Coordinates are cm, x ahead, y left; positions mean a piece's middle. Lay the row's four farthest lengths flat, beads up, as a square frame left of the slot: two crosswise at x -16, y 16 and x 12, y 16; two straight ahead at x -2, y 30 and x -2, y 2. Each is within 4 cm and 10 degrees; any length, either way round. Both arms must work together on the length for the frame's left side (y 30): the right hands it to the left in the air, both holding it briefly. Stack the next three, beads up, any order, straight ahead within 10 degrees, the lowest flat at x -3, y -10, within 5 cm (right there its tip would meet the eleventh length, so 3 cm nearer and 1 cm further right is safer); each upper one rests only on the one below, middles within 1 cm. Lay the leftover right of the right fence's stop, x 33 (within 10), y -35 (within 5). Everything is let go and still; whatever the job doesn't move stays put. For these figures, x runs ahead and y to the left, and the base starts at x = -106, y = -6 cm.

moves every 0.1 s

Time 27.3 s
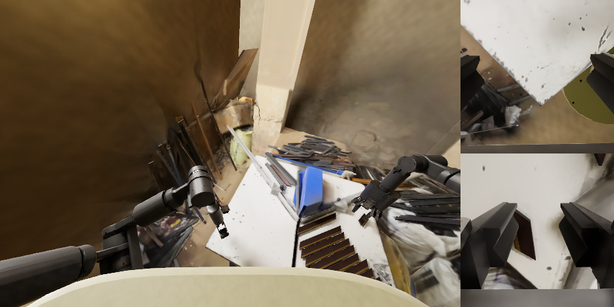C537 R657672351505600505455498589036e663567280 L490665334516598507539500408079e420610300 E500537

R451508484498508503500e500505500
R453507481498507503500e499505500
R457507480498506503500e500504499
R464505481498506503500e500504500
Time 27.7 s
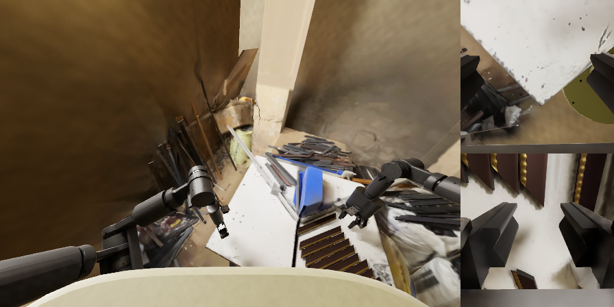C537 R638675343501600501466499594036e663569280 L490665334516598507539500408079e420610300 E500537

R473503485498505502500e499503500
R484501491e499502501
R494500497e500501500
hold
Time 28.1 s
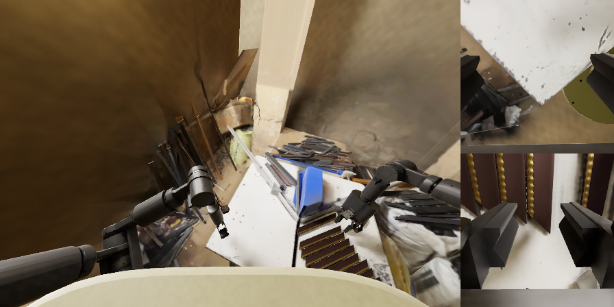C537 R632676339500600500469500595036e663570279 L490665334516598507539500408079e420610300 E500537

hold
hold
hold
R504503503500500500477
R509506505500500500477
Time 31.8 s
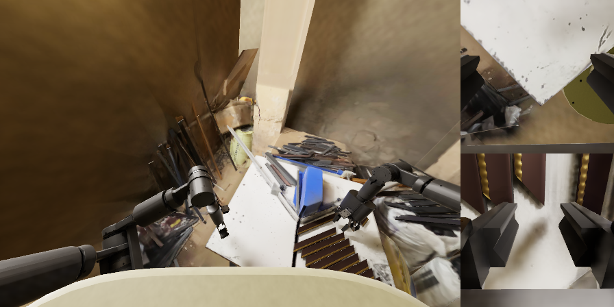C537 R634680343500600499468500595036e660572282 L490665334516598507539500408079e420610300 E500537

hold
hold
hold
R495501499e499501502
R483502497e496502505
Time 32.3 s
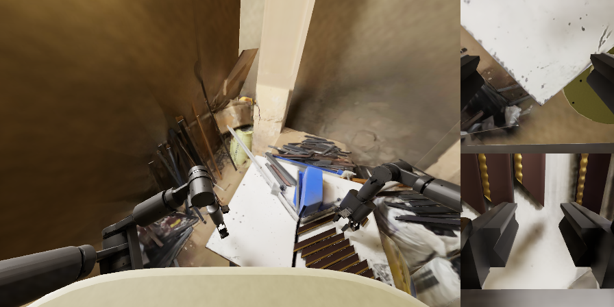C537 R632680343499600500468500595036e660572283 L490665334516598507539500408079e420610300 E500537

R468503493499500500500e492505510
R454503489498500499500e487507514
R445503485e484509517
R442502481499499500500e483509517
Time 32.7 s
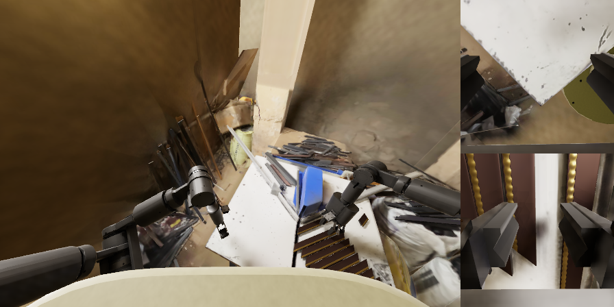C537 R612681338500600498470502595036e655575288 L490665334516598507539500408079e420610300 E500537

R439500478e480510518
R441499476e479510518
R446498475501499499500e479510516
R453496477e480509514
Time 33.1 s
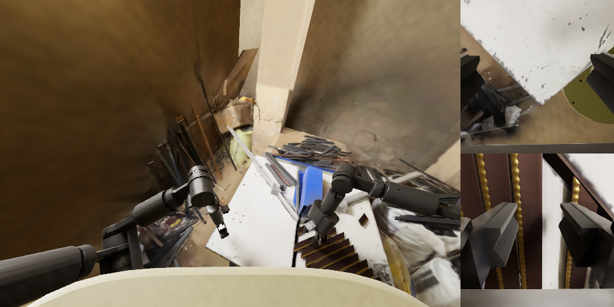C537 R588680328501600498470502595036e647579295 L490665334516598507539500408079e420610300 E500537

R461496479501499501500e483507511
R471497484502499501500e489505507
R483498491e492503505
R494499496e497501502
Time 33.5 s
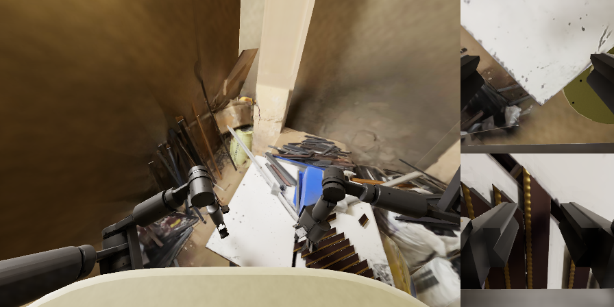C537 R577679322500600500469500595036e642581298 L490665334516598507539500408079e420610300 E500537

hold
hold
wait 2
R502505501
R504511502
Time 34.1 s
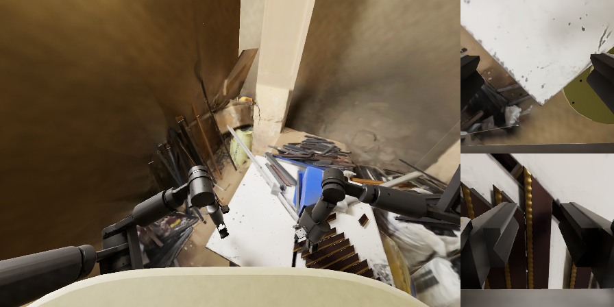C537 R577680322500600500469500595036e642582298 L490665334516598507539500408079e420610300 E500537

R505513502
R505513502
R502510501
R500508500
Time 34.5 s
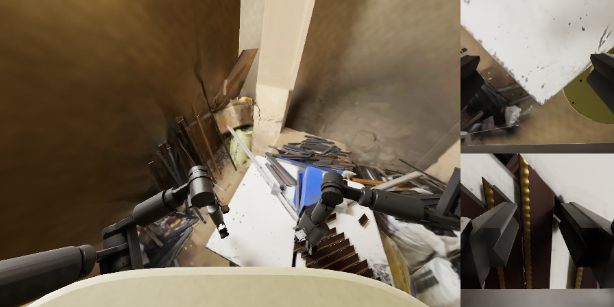C537 R579685323500600500469500595036e642584297 L490665334516598507539500408079e420610300 E500537

R499507500
R499506500
R499505500500500500481
R499504499500500500480
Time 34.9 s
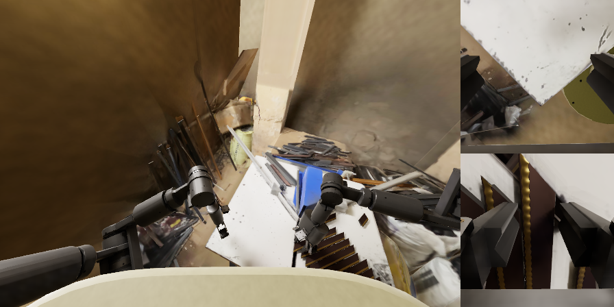C537 R579685322500600500469500595026e642584297 L490665334516598507539500408079e420610300 E500537

R499506500500500500485
R501507499
R500500500 B500500500
R500500500
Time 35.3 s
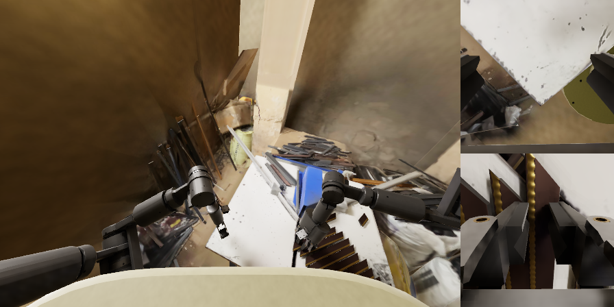C537 R580684323500600500469500595017e643584296 L490665334516598507539500408079e420610300 E500537

R499509497
R499503498
R497509496
R498503498e499501501
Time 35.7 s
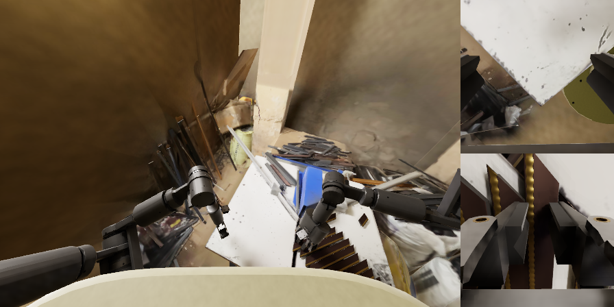C537 R580684323500600500469500595017e643584296 L490665334516598507539500408079e420610300 E500537

R495508496e497503501
R498503498
R495508495e497504501
R497503498
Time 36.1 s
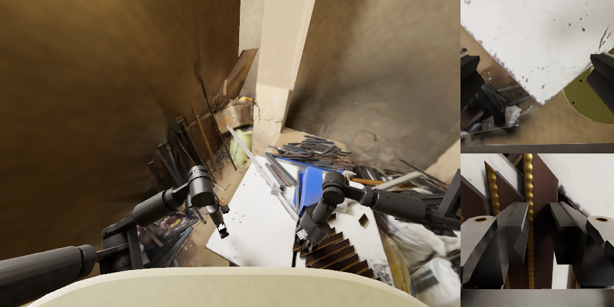C537 R580685323501600500469500595017e643584296 L490665334516598507539500408079e420610300 E500537

R494508495e496503502
R497502498
R494508495
R496502499
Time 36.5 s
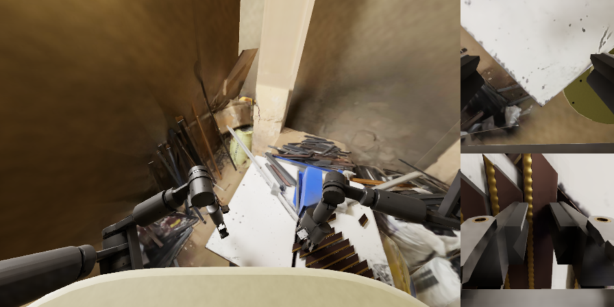C537 R581684323501600500469500595018e643584296 L490665334516598507539500408079e420610300 E500537

R492508494e496501503
R497502499
R493508494e496500503
R497502498e499496503
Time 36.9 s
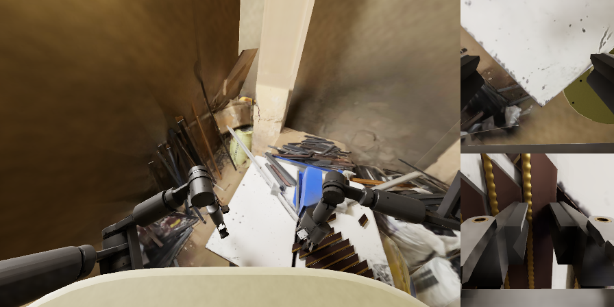C537 R581684323501600500469500595018e643585296 L490665334516598507539500408079e420610300 E500537

R493508494e496498503
R497502498
R493508493
R497502499
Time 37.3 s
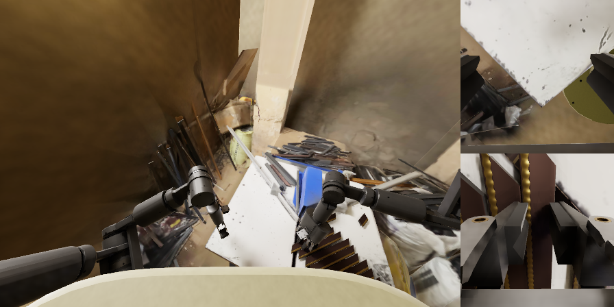C537 R581684324501600501469500595018e643584296 L490665334516598507539500408079e420610300 E500537

R492508493e496502502
R496503497
R492508493
R496503497e498497503
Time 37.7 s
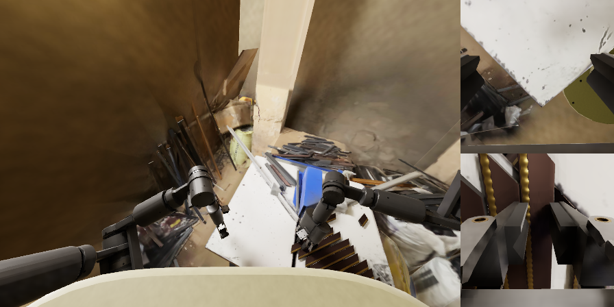C537 R580684324501600501469500595018e643585296 L490665334516598507539500408079e420610300 E500537

R493508493e496499503
R498502499
R493508493
R497502497
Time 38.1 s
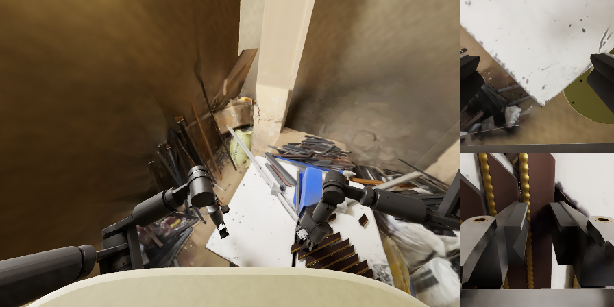C537 R581684324501600501469500595018e643584296 L490665334516598507539500408079e420610300 E500537

R492508493e496502502
R496503497
R492509493e496501503
R498502498e499497502
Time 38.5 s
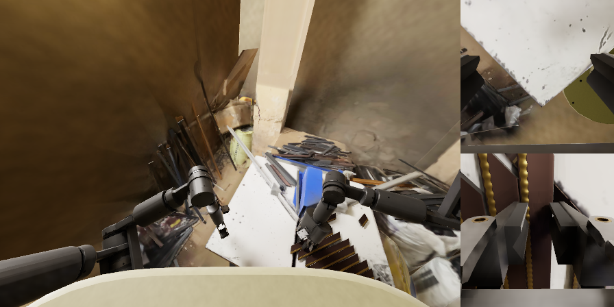C537 R581684324501600501469500595018e643584296 L490665334516598507539500408079e420610300 E500537

R492509493e496500503
R496503498
R491509493e495503502
R497503498
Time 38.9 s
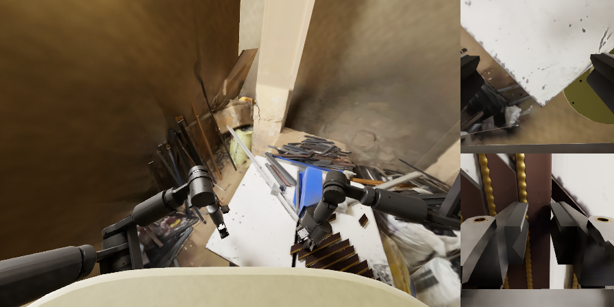C537 R581684324501600501469500595018e644584296 L490665334516598507539500408079e420610300 E500537

R489510492e495502503
R496503497e498497503
R487512489e494503504
R495503496
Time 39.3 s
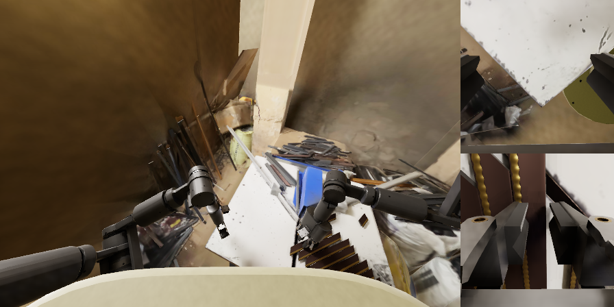C537 R582684325501600501470499595018e644584296 L490665334516598507539500408079e420610300 E500537

R487510489e494504502
R496503497
R489509489e495502503
R495502497e498497503
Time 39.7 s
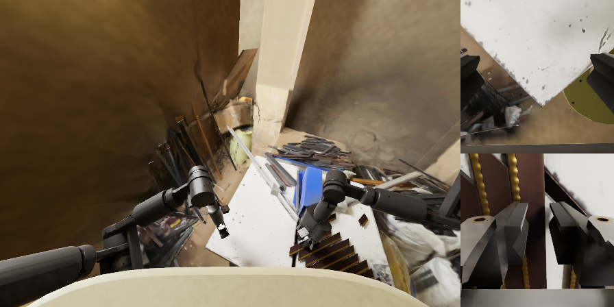C537 R582684325501600501470499595018e644584296 L490665334516598507539500408079e420610300 E500537

R487510488e495501503
R495502497e498500501
R484511485498498502500e494504503
R494503495
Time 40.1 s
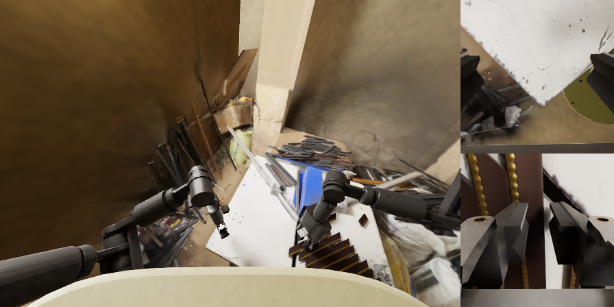C537 R581684325501600501470499595018e643584296 L491665334516598507539500408079e420610300 E500537

R488510488e496504502
R496503496e498499502
R486511485498498502500e494504502
R493505493e497503501
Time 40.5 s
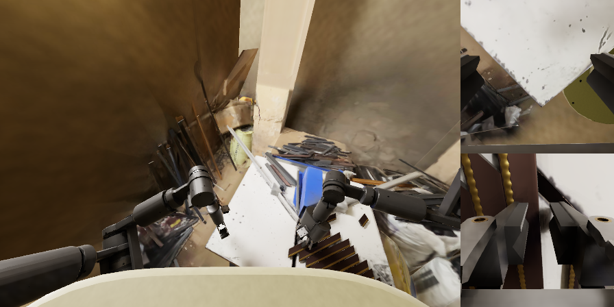C537 R581684325501600501470499595018e643584296 L490665334516598507539500408079e420610300 E500537

R494506493
R491509490e495505502
R495504495
R491509489e495504502
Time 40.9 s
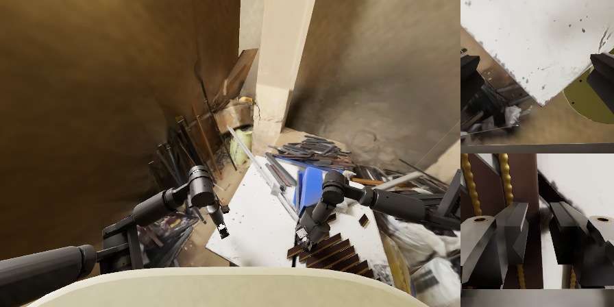C537 R581684325501600501470499595018e643584296 L491665334516598507539500408079e420610300 E500537

R497502497
R490509488e495503502
R497503496
R491509489e495501503
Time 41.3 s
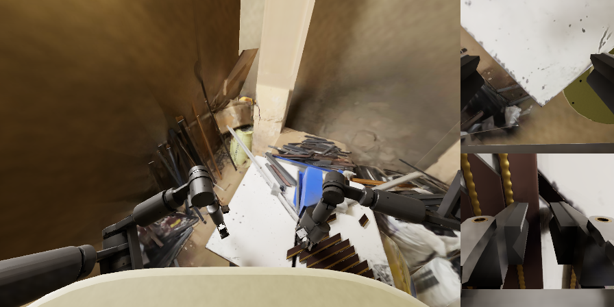C537 R581684325501600501470499595018e643585296 L491665334516598507539500408079e420610300 E500537

R496502497e497497503
R490509489e495501504
R496502496e497500502
R488510488e494503504
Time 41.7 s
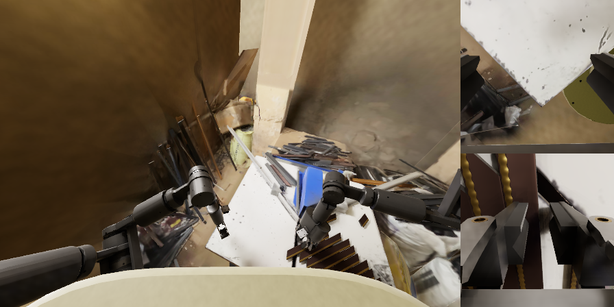C537 R581684324501600501470499595018e643584296 L491665334516598507539500408079e420610300 E500537

R495504495
R492508491e496504502
R497502498
R490509490e495504502
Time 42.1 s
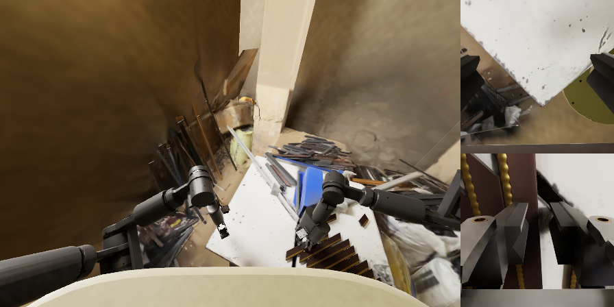C537 R581684324501600501470499595018e643585296 L491665334516598507539500408079e420610300 E500537

R497502497
R490510489e494503503
R496503496
R490509490e495501504
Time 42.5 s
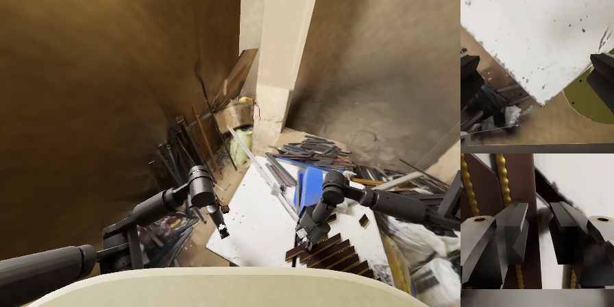C537 R581684324501600501470499595018e643585295 L491665334516598507539500408079e420610300 E500537

R497503497e497497503
R491509490e495500504
R496502497
R490509490e495503503
